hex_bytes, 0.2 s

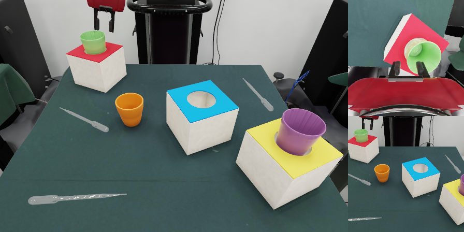R -205 273 718, -18 98 -4, -97 -19 -17, 30. Camera 458, 2 66 75, 100 -2 0

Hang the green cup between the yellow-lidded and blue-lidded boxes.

8157FB802800800800548
